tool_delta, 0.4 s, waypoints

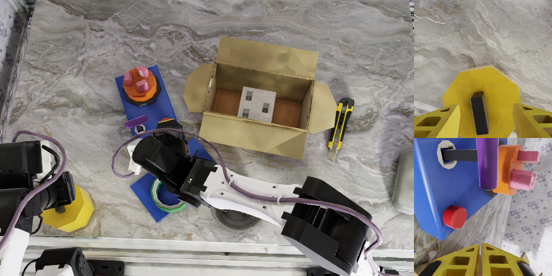R -109 820 332, -21 52 82, -13 -85 51, 0. L -345 795 185, -16 93 34, 96 8 25, 42. Camera 935, -2 94 35, 100 2 0

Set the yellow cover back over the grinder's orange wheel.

R500500500501500500500 L488491504498500486499
